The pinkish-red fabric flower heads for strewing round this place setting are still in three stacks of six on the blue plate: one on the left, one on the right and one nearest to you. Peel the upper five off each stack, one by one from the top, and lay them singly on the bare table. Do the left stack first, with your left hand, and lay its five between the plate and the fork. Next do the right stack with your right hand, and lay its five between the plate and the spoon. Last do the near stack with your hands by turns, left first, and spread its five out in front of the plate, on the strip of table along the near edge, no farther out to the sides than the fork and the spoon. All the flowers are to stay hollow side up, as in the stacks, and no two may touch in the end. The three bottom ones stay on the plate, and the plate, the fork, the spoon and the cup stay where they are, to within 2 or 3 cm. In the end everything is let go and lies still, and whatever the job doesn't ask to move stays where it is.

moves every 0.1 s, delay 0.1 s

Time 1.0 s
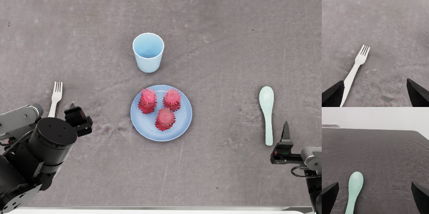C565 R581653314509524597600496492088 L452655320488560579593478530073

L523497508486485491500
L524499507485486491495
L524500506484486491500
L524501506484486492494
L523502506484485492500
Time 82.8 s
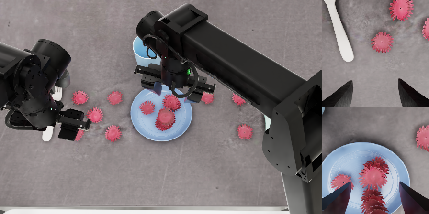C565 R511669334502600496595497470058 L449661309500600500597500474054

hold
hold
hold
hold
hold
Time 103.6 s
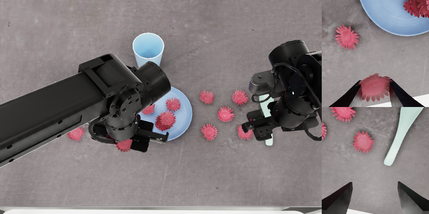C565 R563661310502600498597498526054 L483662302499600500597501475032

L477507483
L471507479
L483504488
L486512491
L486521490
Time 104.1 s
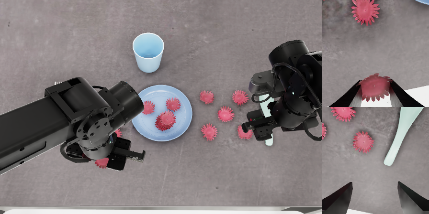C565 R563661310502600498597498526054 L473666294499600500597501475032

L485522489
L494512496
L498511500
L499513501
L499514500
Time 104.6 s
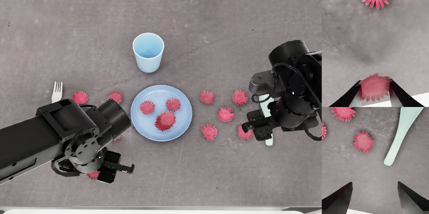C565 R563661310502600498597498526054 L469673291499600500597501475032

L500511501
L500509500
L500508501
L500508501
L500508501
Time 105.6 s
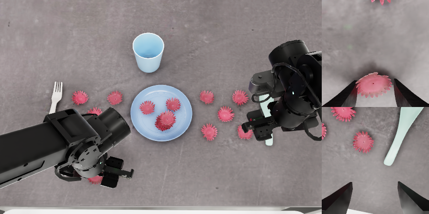C565 R563661310502600498597498526054 L468681291499600500597501475043

hold
hold
R488500502 L500487501501500500509
R477500505 L500475501501500500509
R467501507 L492469508500500500506
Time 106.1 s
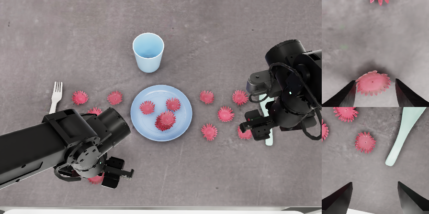C565 R559661311503600497596498527054 L469677291500600501597500474051

R464501508 L483470513
R462501508 L479470515
R476501505 L486480508
R476501505 L484488510
R469500507 L479490516
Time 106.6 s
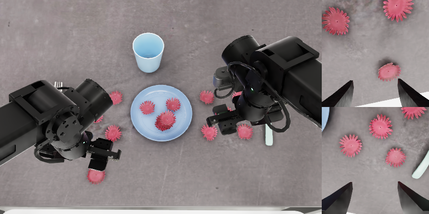C565 R545661314503600498596498526054 L461666297500600501597501476053

R462501507 L477488521
R476501504 L486492513
R476501504 L488495510500503500505
R469501506 L487496511499502500505
R463502507 L485495514
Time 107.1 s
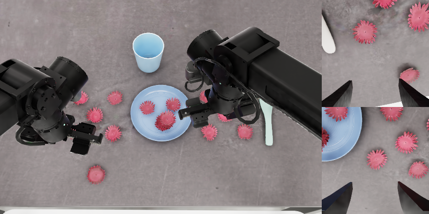C565 R529660318502600498596498527054 L453663304500600501597501476057

R477502503 L490496509
R478502503 L493497506
R474502504 L494498506
R472503504 L495498506
R483503502 L497498504
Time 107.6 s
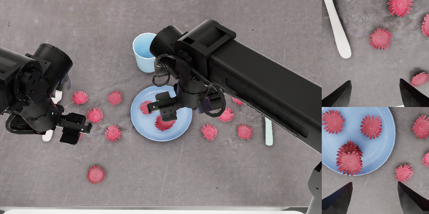C565 R517661320502600498596498527054 L449662308500600500597501475057

R487503501 L499498502
R487504501
R487505501
R490505501
R492504501
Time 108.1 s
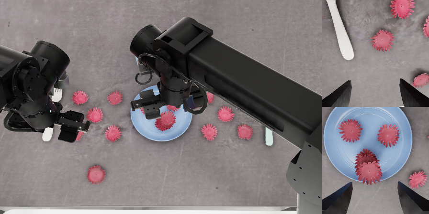C565 R510661322502600498596498526054 L448661308500600501597500475057

R494504500
R495506500
R495507500
R494508500
R495507499
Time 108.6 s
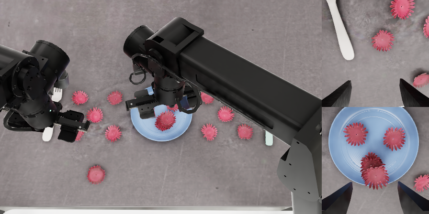C565 R508663322503600498597498526054 L448661309500600501597500475057

R497505499
R498504500
R499504500
R499504500
R499503500
R499503500
R499503500
hold
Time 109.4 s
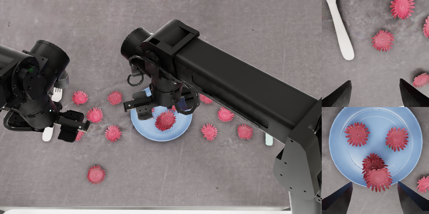C565 R507664322503600497597498526054 L448661309500600501597500475057

hold
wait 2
R502505499
R504511499
R504513499
R502512501
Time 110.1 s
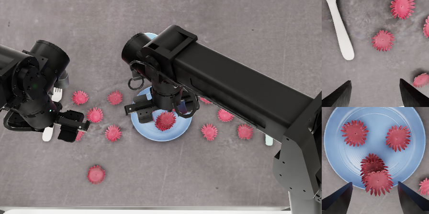C565 R508668321504600496597497526054 L448661309500600501597500475057

R501506502501500501476
R500501502501500501476
R501498501501500501488
R501498500500500500495
R501498500500500500495
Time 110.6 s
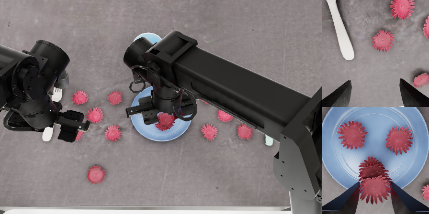C565 R508670321503600497597498525036 L448661309500600501597500475057

R501498500500500500495
R501494500500500500505
R501488500
R501480500
R501476500
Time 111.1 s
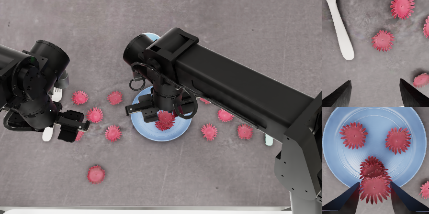C565 R507666322503600498597498525036 L448661309500600501597500475057

R502485499
R502495498
R501499499
R501500499
hold
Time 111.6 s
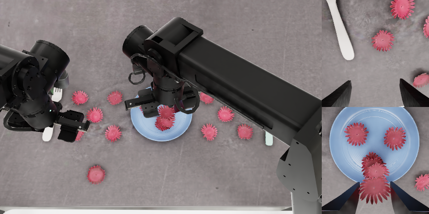C565 R508662322503600498597498525036 L448661309500600501597500475057

hold
R508501493
R516502486
R522502480
R524503478
R523503479
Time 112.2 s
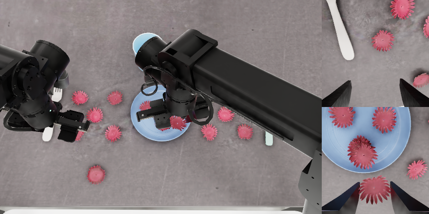C565 R517663314504600496597497525036 L448661309500600501597500475057

R523503479
R525503478
R525503478
R524505479
R524507478
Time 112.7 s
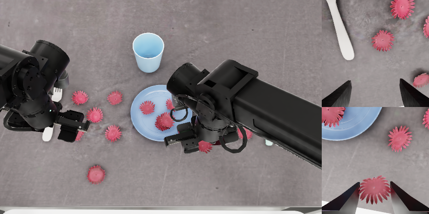C565 R530665302504600497597497525036 L448661309500600501597500475057

R524507479
R520513482
R515518486
R511518490
R505509496
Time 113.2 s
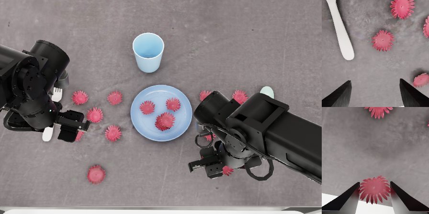C565 R539671293504600496597497525036 L448661309500600501597500475057

R502509499
R501511500
R501512500
R500510501
R499507501
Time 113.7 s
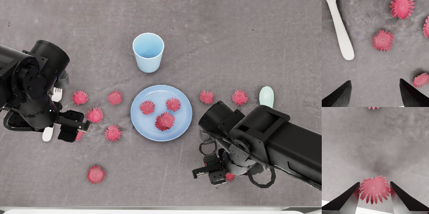C565 R541677292503600497597498525036 L448661309500600501597500475057

R499506501
R499507501
R499508500
R499506501
R499503501501500501514
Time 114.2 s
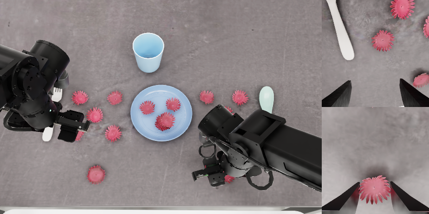C565 R541680292503600497597498525036 L448661309500600501597500475057

R499502501501500501511
R499502501501500501506
hold
hold
hold
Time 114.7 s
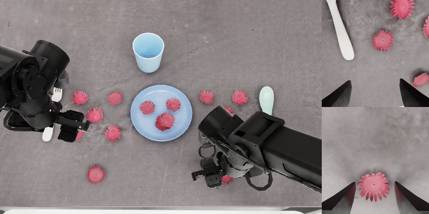C565 R541681292503600498597498525047 L448661309500600501597500475057

hold
R499490500 L510500502
R500480500 L520501504
R506472504 L530502505
R513470507 L535502507
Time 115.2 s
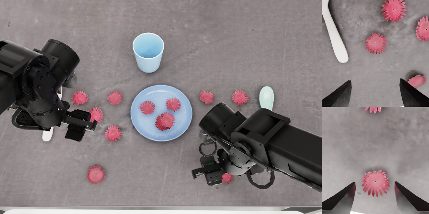C565 R541676293501600499597499525047 L453661309499600500596501473057

R515472507 L534501508
R520479511 L534501507
R525484515 L536502507
R526486516 L535502507
R523489515499497500506 L534502506
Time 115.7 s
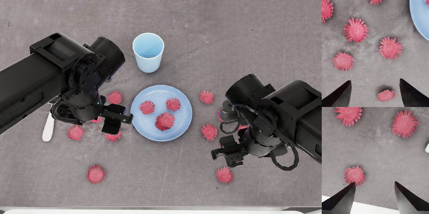C565 R551665300502600499597498524047 L472662313499600500596501473057

R522493515499498500506 L535502506
R520495513 L534502505
R516495512 L534502505
R514496511 L534502506
R512496509 L531503505
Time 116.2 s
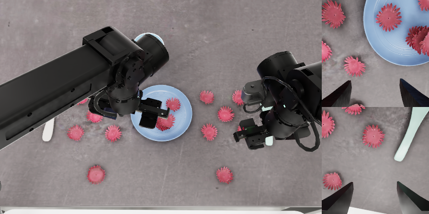C565 R561662307502600498597498524052 L490663317500600501596500473057

R509497507 L529504504
R506498505 L526503503
R505498503 L522503502
R503498502 L513503500
L510504500
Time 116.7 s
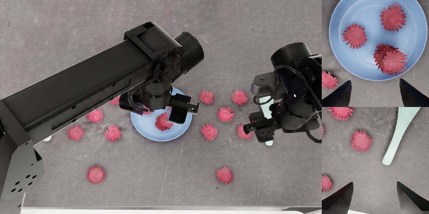C565 R564661310502600499597498525052 L501663319500600501596500474057

L510505501
L511505501
L509505500
L507504500
L504503500
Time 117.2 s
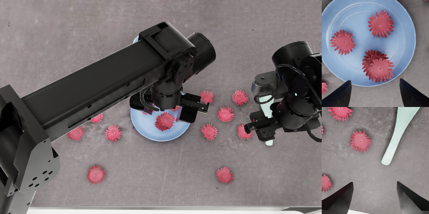C565 R564661310502600498597498525052 L506665320500600501596500474057

L503505500
L504507500
L505509500
L503506499
L502503500
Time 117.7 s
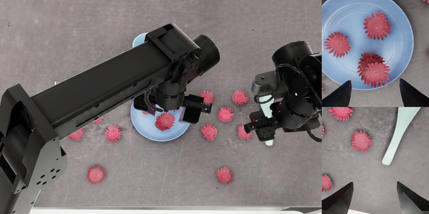C565 R564661310502600498597499525052 L507666320499600500596501474057

L501502500
L501502500
L501502500
L501502500
L501502500
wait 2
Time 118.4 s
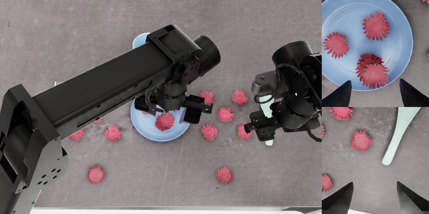C565 R564661310502600498597499525052 L507667320499600500597501474057

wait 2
L499506500
L498511501
L497514501
L498514501
L498508501501500500474
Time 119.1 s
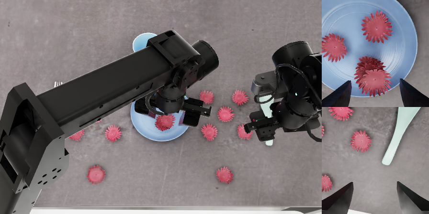C565 R564661310502600498597499525052 L507671320499600500597501474057

L499503501501500500474
L499500501501500500486
L498499500500500500493
L498499500500500501494
L498499500500500501494
L498493500500500500504
L499488500
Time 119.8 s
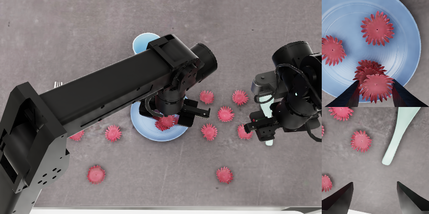C565 R564661310502600498597499525052 L507673320499600500597501475038

L500480501
L500475501
L499483499
L498493499
L498498499
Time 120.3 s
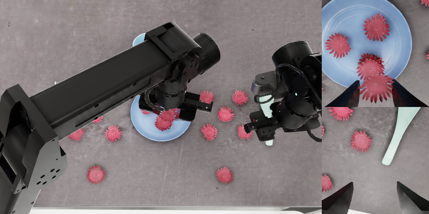C565 R564661310502600498597499525052 L507665321499600500597501475038

hold
hold
L494500492
L488502483
L484503475
L482504472
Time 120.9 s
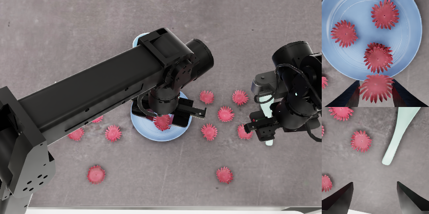C565 R564661310502600498597499525052 L503666316498600500597502475038

L483505471
L483506472
L482506472
L482506472
L485510474
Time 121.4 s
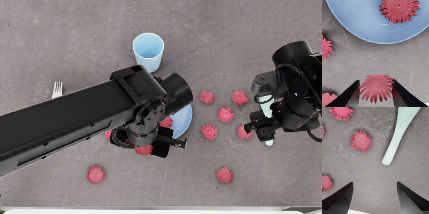C565 R564661310502600498597499525052 L493668301498600500597502474038

L487514478
L490513483
L495507491
L498509495
L499512496
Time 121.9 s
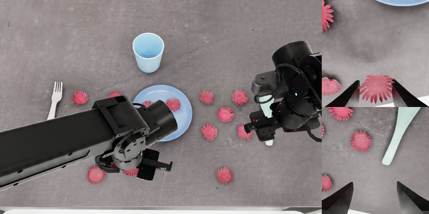C565 R564661310502600498597499525052 L487674292499600500597501474038

L499513496
L500510497
L500508497
L500507498
L500507499
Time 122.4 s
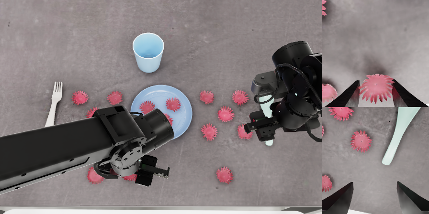C565 R564661310502600498597499525052 L486678291499600501597501474038

L501508500
L501507500
L500506499500500500514
L500504499500500500514
L500503499500500500509
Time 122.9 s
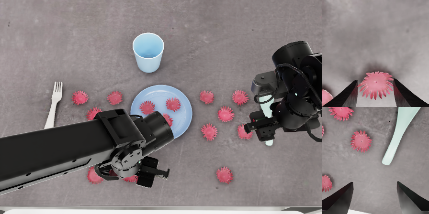C565 R564661310502600498597499525052 L486680291500600501597501474050

L500502499
L500502499
hold
hold
hold
R488501503 L500491500
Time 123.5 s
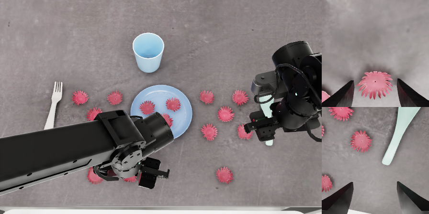C565 R564661310502600498597499525052 L486681291500600501597501474051

R476502505 L500480500
R467503507 L493472503
R465503509 L486470506
R463503510 L481471508
R476502507 L487481505
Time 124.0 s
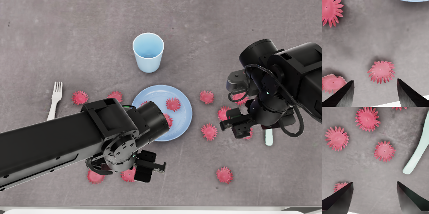C565 R549662313502600497596499527052 L482670293500600501597500476051

R476502506 L483487507
R471503508 L475489511
R464504509 L469487514
R476503507 L479492508
R476503506 L479495507
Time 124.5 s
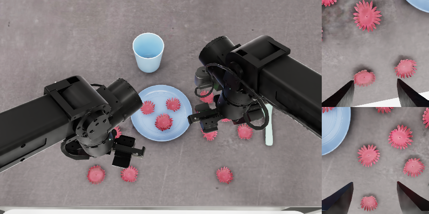C565 R537663315502600497596499527052 L473665298500600501597500477051

R470503508 L474495510
R464504508 L469494514
R478503505 L479496508
R478503505 L480496507500503500506
R474503507 L478496509500502500506
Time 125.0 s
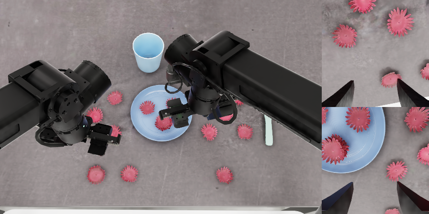C565 R523665318501600498596499526052 L462663303500600501597500476052

R473505506 L477496509
R484504503 L485497505
R488504503 L488497504
R488504503 L489497504
R488505503 L490497504
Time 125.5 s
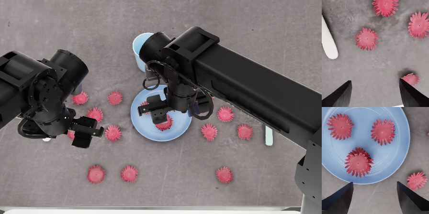C565 R513666321501600498597499526052 L454662306500600501597500476057

R491505502 L492497504
R493504502 L493496503
R495503501 L495496502
R496505501 L496496503
R497507501 L495496504
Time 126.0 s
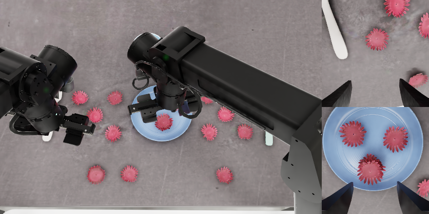C565 R508667322501600498597500526052 L450662307500600500597501475057

R496508502 L494496504
R497507502 L495497503
R498504502 L498497502
R499503501 L500497501
R500502501 L501497501
